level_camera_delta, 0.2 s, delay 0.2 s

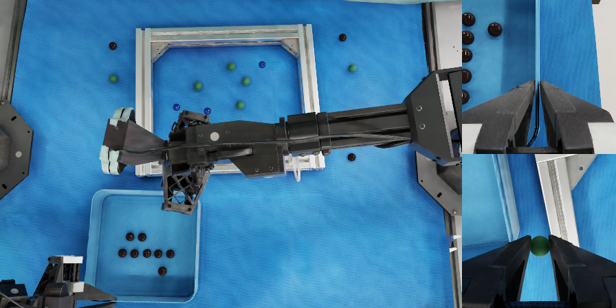R -66 683 121, -23 97 3, 15 1 99, 14. L -184 730 -96, 73 68 -1, -2 0 -100, 3. Camera 791, 3 98 21, 100 -3 0

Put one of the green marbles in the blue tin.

R472518444501503501486 L500500500500500500497
